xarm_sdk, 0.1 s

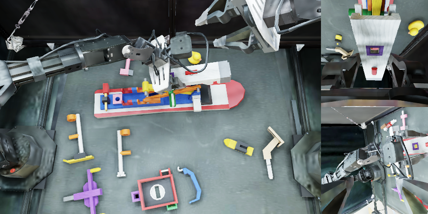R 189 -75 415, 21 78 -60, -13 -58 -80, 60. L 218 -26 167, 5 -64 -77, 99 10 -2, 51. Camera -127 -7 849, 35 5 -94, 3 -100 -4
right.set_servo_cartesian([189.2, -75.3, 415.2, -126.6, -1.2, -14.1])
right.set_gripper_position(845)
left.set_servo_cartesian([217.6, -26.2, 167.1, -178.7, 40.0, 96.9])
left.set_gripper_position(709)

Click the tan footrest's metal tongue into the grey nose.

right.set_servo_cartesian([202.5, -109.6, 408.2, -132.8, -1.6, -17.5])
right.set_gripper_position(850)
left.set_servo_cartesian([222.6, -22.4, 157.1, -181.5, 40.6, 94.7])
left.set_gripper_position(139)
